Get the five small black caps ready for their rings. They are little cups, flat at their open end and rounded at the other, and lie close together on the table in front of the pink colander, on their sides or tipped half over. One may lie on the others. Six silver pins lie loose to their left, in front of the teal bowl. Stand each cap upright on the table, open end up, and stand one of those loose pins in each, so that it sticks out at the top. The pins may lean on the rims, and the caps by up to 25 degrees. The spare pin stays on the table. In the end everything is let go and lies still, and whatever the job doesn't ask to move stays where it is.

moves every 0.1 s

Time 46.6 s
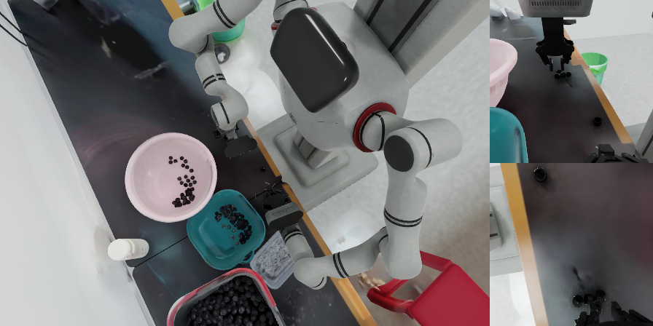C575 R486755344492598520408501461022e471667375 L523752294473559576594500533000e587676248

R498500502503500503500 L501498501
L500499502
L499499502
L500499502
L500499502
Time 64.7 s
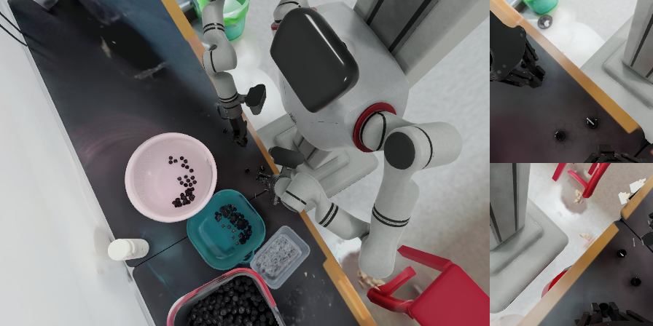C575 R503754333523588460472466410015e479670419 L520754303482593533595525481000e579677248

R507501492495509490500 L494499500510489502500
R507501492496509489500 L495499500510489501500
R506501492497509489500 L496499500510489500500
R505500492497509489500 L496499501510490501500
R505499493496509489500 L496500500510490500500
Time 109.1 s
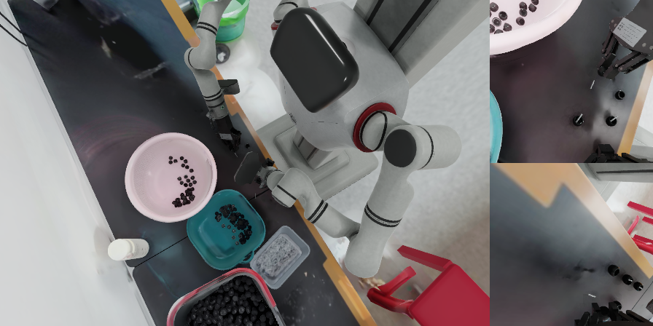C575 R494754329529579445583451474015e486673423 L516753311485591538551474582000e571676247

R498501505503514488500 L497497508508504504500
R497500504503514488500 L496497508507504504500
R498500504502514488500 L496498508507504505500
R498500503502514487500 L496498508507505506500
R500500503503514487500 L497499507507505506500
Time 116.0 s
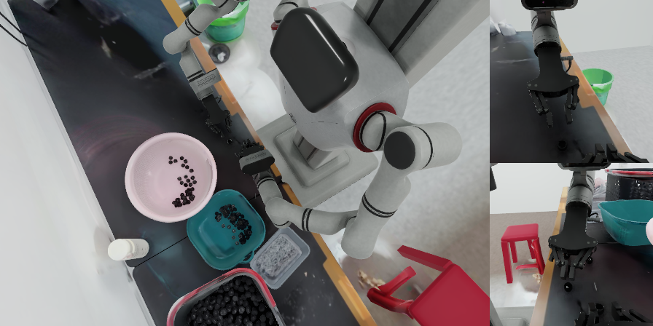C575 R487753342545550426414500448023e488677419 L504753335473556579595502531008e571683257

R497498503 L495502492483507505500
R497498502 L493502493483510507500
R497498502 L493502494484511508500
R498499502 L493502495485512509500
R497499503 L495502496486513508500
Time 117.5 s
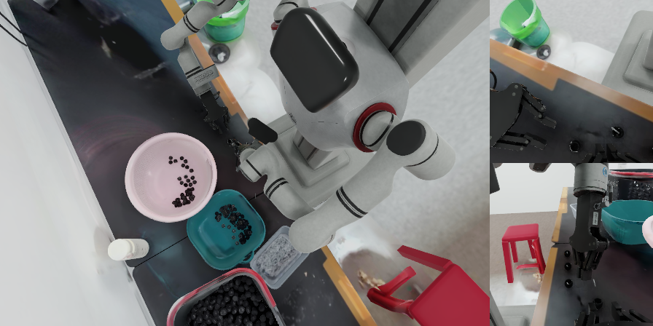C575 R485752345545550426414501448023e487676420 L498756332486590542579536450008e540666256

R497499501 L498502499491516505500
R498499501 L498502498491517505500
R498499501 L497501499492517505500
R498499502 L498501499492517504500
R497499501 L499501500492517503500
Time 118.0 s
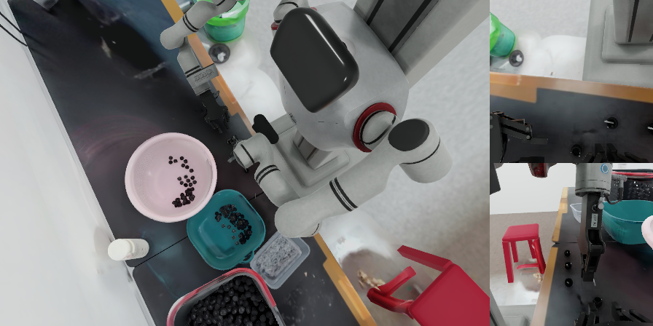C575 R485752346545550426414501448023e486676419 L497757331489594532556533424008e532661262

R497499501 L499501500493517503500
R498499501 L499501499493517503500
R498499502 L499501499493517503500
R497499502 L499500500493518503500
R497500502 L499500499493518502500
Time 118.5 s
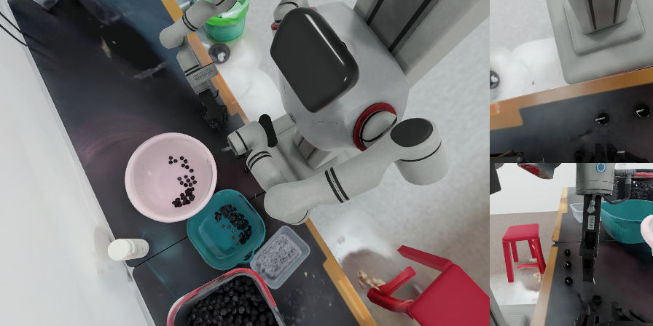C575 R484752347545550426414501448023e486676419 L496757331492597523526525406008e527657269

R498500501 L499501499494518502500
R498499501 L499501499494517502500
R498499501 L500501499494517501500
R497499501 L499500500495518501500
R497499501 L499501500495518501500
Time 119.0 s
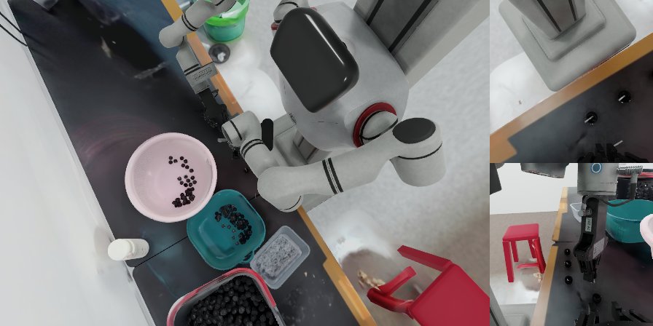C575 R484752347545550426414501448023e486676419 L495758331495599516492515401008e523654275

R498499501 L499501500495517501500
R498499502 L500500499495517501500
R498499502 L500500499495518500500
R497500502 L499501499495518500500
R497500501 L499500500495518500500
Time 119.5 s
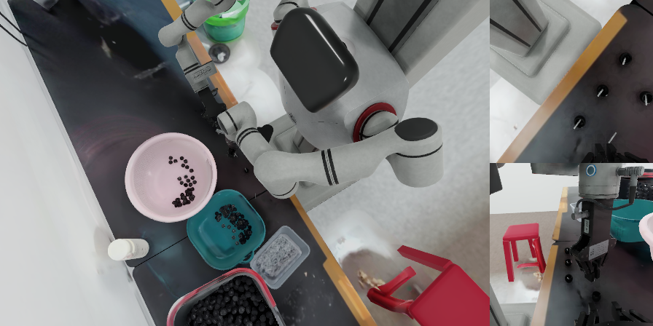C575 R484752348545550426414501448023e486676419 L494758330498600508459506409008e521653283

R498499500 L499500500495518499500
R498498500 L499500501496518499500
R498499501 L500500501496518499500
R498499502 L500500500496517499500
R498499502 L499500500496517498500
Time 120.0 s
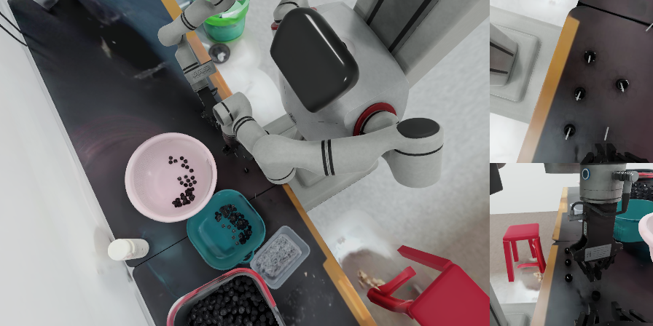C575 R483752349545550426414501448023e485675419 L493758330500600501433501426008e520652289

R498499501 L499500500497518498500
R497499501 L500500501497516498500
R497499501 L500500500497513498500
R498499501 L501500501499507499500
R498499500
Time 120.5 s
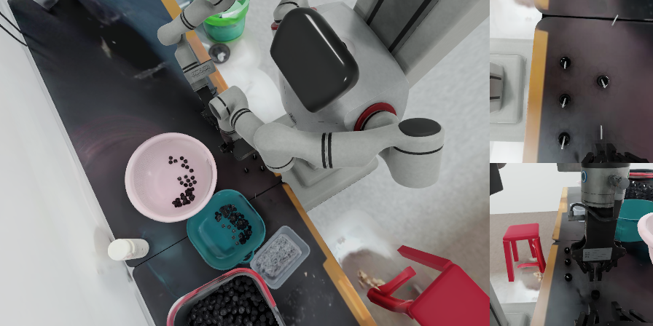C575 R483752349545550426414501448023e485675419 L493759330502600496416500445008e520652296

R498499500 Le498495502
Le498495503
L498499500
hold
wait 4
L502500495
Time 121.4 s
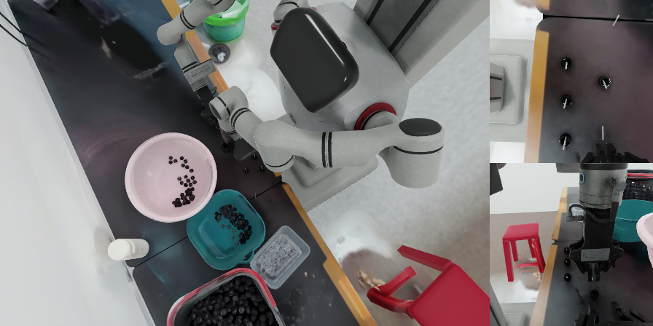C575 R482751349545550426414500449023e485675419 L493759329503600496416500445007e520651295

L505500490
L507502486
L506503486
L505505488
L504507491
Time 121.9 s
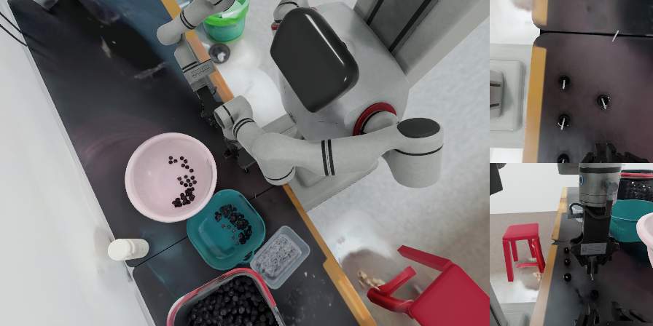C575 R482751349545550426414500449023e485675419 L496760324503600496416500446007e519651289

L503507495
L501506499
L500505501
L501504501
L502504500
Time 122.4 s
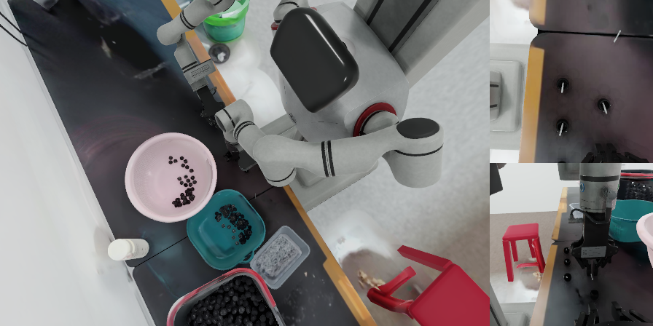C575 R482751349545550426414500449023e485675419 L496763323502600496416500445007e520652289

L501504500
L501503501500500500493
L501503501500500500494e503507501
L501502500e503507500
L502502500
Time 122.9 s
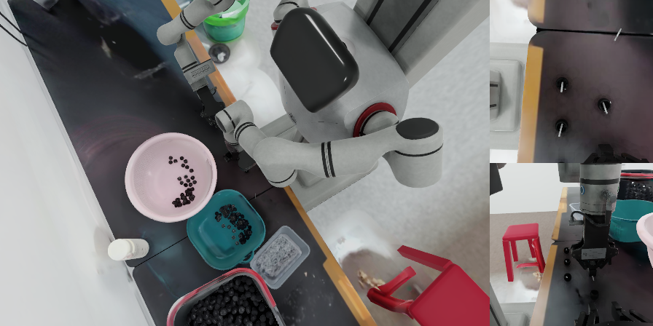C575 R482751349545550426414500449023e485675419 L496763323502600496416500445000e520654288

L502499500
L502496500
L502493500
L500491499
L500492501501494501500
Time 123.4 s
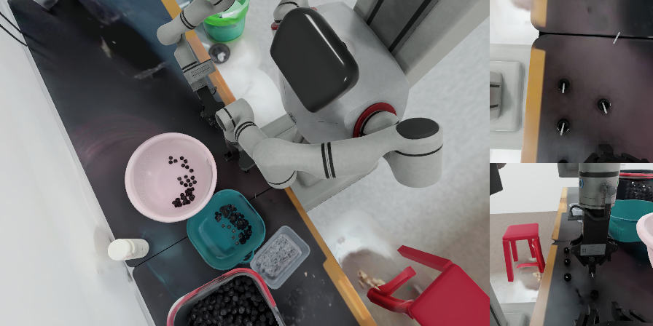C575 R482751349545550426414500449023e485675419 L497761323502600497417500444000e520652287

L500493501503489502500
L499495502505486502500
L498496500505484503500
L499496501506484503500
L500496501506484502500
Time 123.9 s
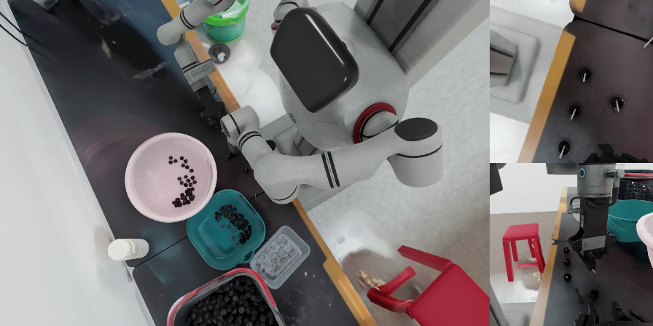C575 R482751349545550426414500449023e485675419 L497758324498600505434502425000e521651279

L499497500506483502500
L499497501507483501500e509509480
L499497501507483501500e511511480
L499498501506483501500
L500498502507484500500
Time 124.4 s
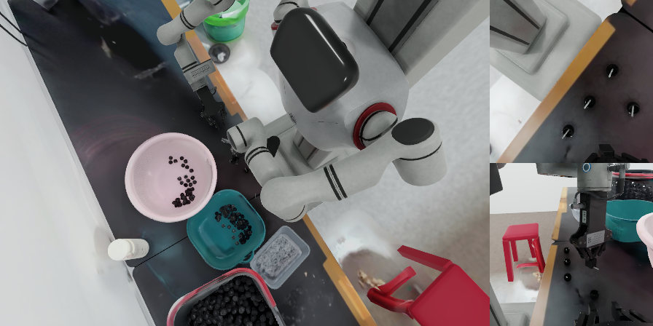C575 R482751349545550426414500449023e485675419 L496757325492598516463512408000e525655269

L499497502508484500500
L499498501508483500500
L499498501508483499500
L499498502508484499500
L498498502508484499500
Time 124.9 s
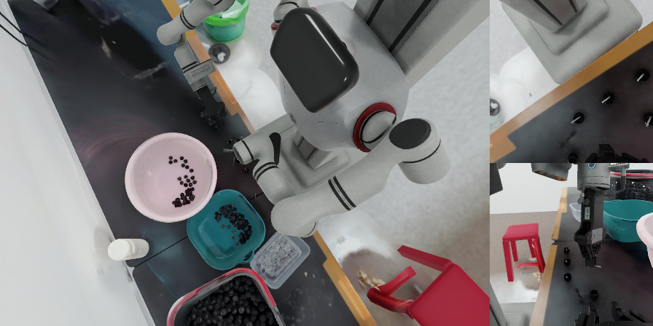C575 R482751349545550426414500449023e485675419 L496756326487596527493526404000e531658261

L499498502508484498500
L499498501508483498500
L499498502509484497500e519515489
L499499501509484497500e520516490
L500500500509483497500
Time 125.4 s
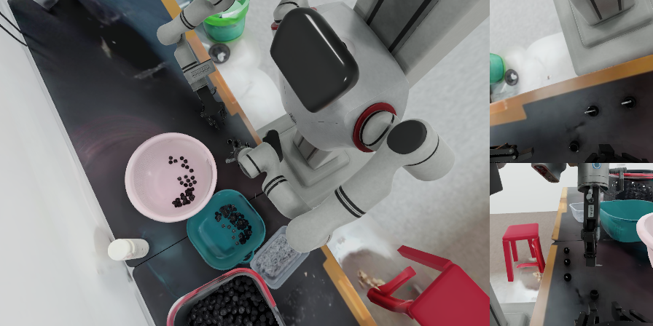C575 R482751349545550426414500449023e485675419 L495755327482591537524540411000e540664255

L500499502509485497500
L499498502509485496500
L499498502509484495500
L500499502510484495500
L500499502510485495500
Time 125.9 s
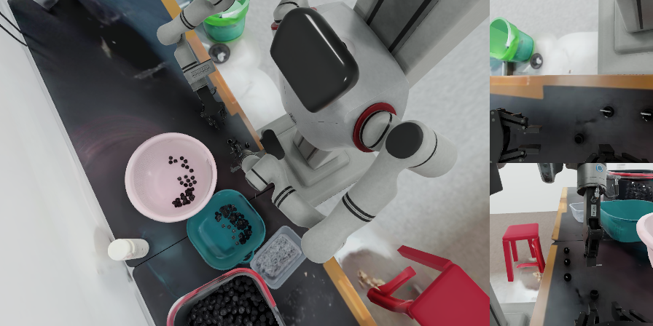C575 R482751349545550426414500449023e485675419 L495754328477586546550551429000e549669252

L500499501510485494500
L499498501511485494500
L500499501511485494500e521513499
L500499501510485494500e520513501
L500499503511485493500
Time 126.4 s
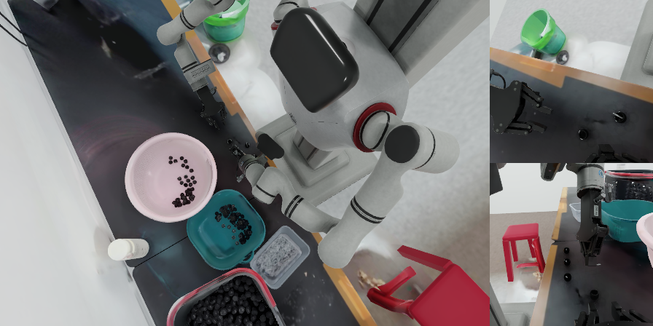C575 R482751349545550426414500449023e485675419 L495754328473579555571555456000e558674251

L499498504511486493500
L499499503511486492500
L500499503512487492500
L500499503512487492500
L500498503512487492500
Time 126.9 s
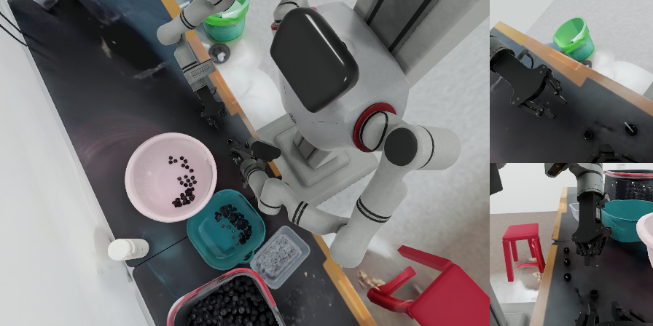C575 R482751349545550426414500449023e485675419 L495753329470572562584551482000e564678252

L499497503512487492500
L499498503512487491500
L499498503512488491500
L500498503512489491500
L501499504512489490500
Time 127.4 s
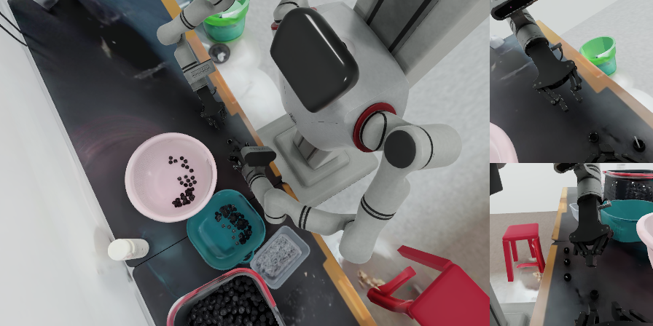C575 R482751349545550426414500449023e485675419 L494752330465562570592536514000e570682255

L501498504513490490500
L500498504513490490500
L500498504513490489500
L501497504513490489500
L500497503513490490500
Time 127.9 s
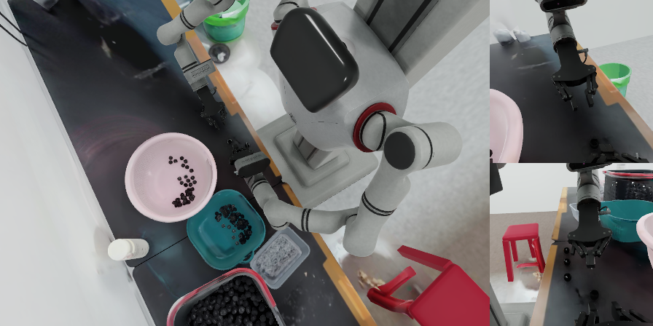C575 R482751349545550426414500449023e485675419 L494752331462553576592513537000e572685259

L500497504512492491500
L500497504510494492500
L500497503506497495500
L501498502
L500499502
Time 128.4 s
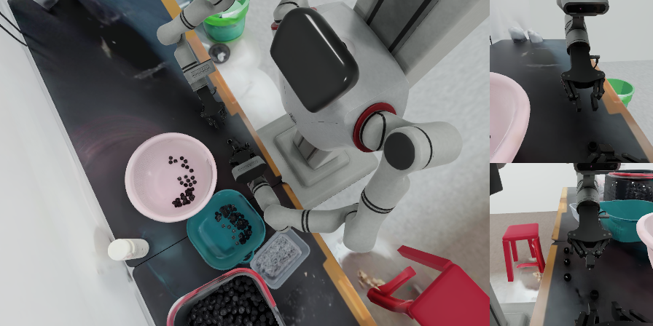C575 R482751349545550426414500449023e485675419 L494752331461548579590500545000e573686261

L500499502
L500498502
L500498502
L500498502
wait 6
L498500504
L495500507
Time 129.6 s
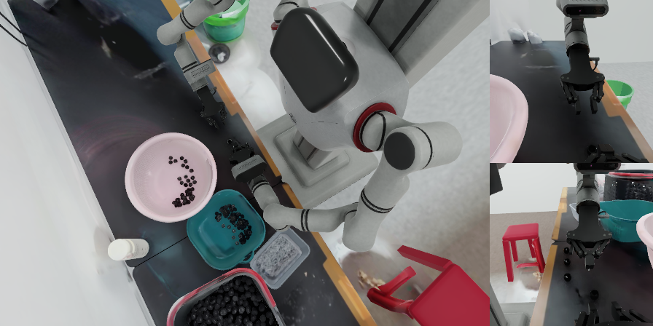C575 R482751349545550426414500449023e485675419 L494751332461547579590499544000e572686262

L493501509
L492503510
L492503511
L492503511
L493503510
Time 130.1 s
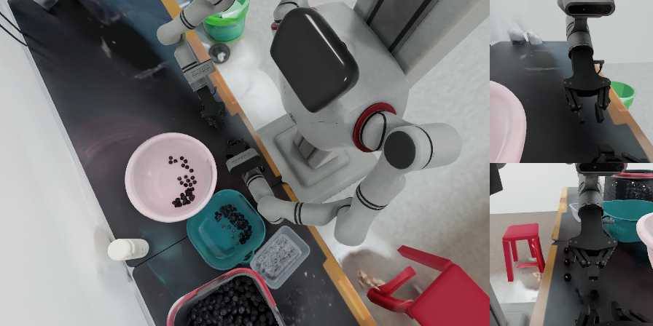C575 R482751349545550426414500449023e485675419 L489752338461547579590499544000e568687265

L493504509
L494505507e490498501
L495506506e490498500
L497506502
L499505500
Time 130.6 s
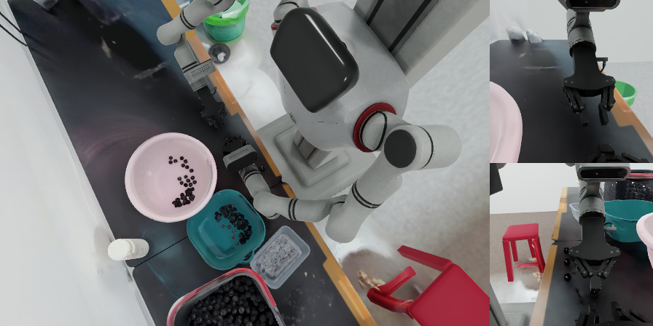C575 R482751349545550426414500449023e485675419 L487754341461547579590499544000e564687267

L500505499
L500507499
L500506499
L500504500
L499502500500500501514
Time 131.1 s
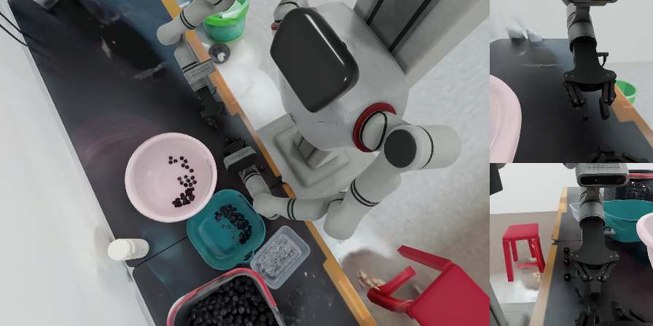C575 R482751349545550426414500449023e485675419 L488757341461547579590500544002e563687268

L500502500500500500508e497498497
L500502499500500500505e497497496
L499501497
L499502497
L500501498
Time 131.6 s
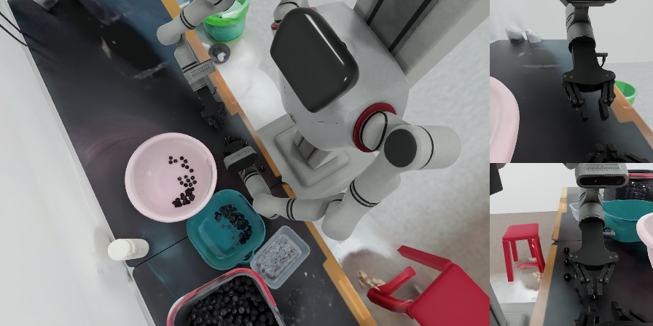C575 R482751349545550426414500449023e485675419 L488757341461547580590500544007e562687268

L500501498
L500501498
L500502498
L500499497
L500497497
L501495495
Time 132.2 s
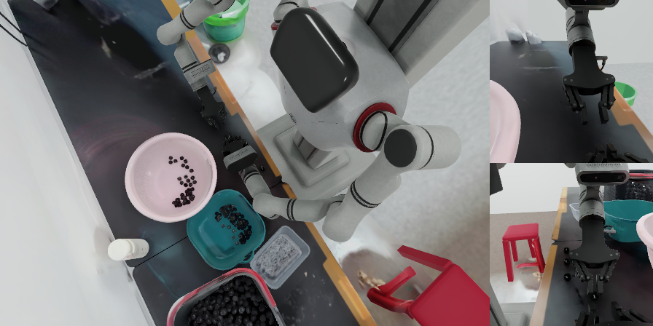C575 R482751349545550426414500449023e485675419 L488755341461546580590499544007e563686266

L502494493
L504493490499500500513
L505493489499500500513
L505493489499499500509
L504494490
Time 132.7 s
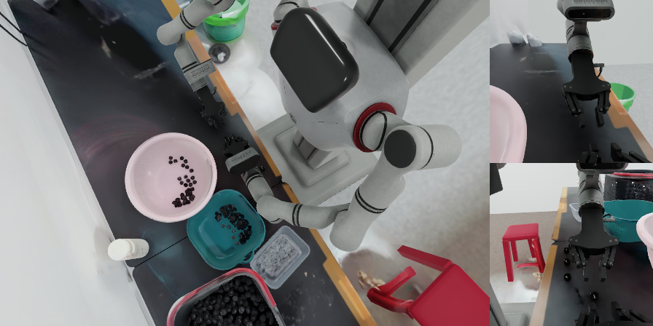C575 R482751349545550426414500449023e485675419 L489750338461546580590499544020e566685261

L504495491e503493487
L503496492e502493488
L501496494
L501496495
L502496495
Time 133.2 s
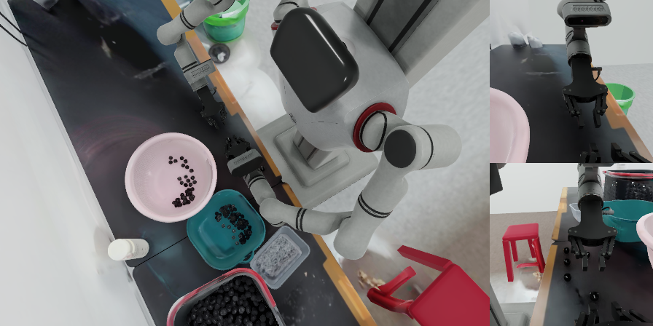C575 R482751349545550426414500449023e485675419 L491747336461546580590500544020e568682257

L502498495
L502499495
L502499496
L501498496
L502498496
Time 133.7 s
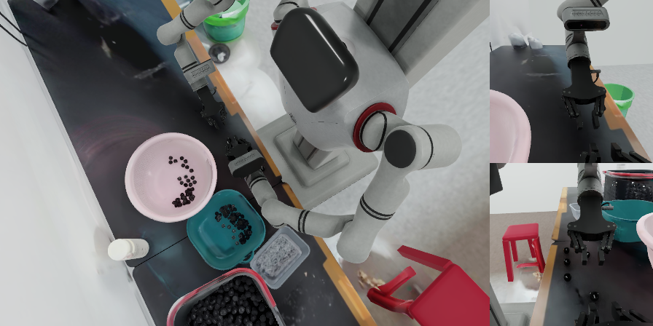C575 R482751349545550426414500449023e485675419 L492745335461546580590500544020e569681255

L502499495
L502499495
L501498496
L501498496
L502499495
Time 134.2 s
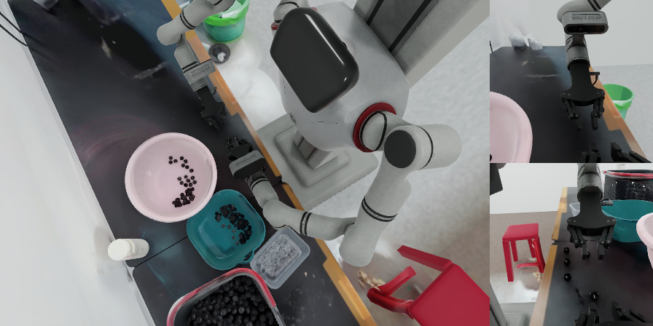C575 R482751349545550426414500449023e485675419 L492743334461546579590500544020e570680253

L502499495
L501500497
L500501498
L500502498
L500502498
L500501498
L500501498
L500502498
L500502498
L500502498
L500502498
L500502498
L500502498
L500502498
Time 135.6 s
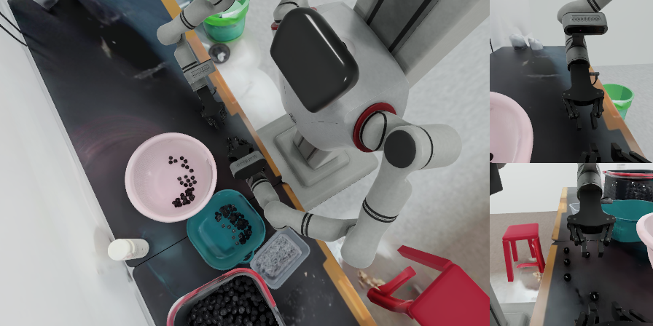C575 R482751349545550426414500449023e485675419 L493742333461547579590500544020e571680252

hold
hold
hold
hold
hold
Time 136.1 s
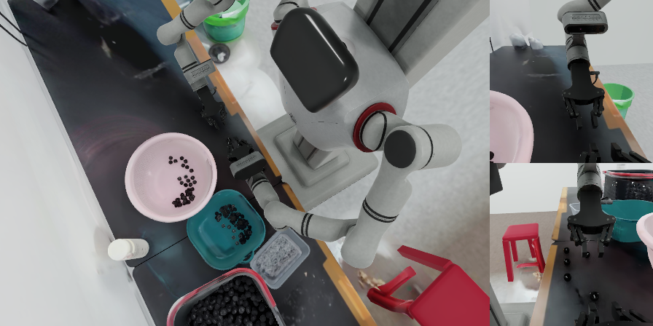C575 R482751349545550426414500449023e485675419 L493743333461547579590500545020e571680252

hold
hold
hold
hold
hold
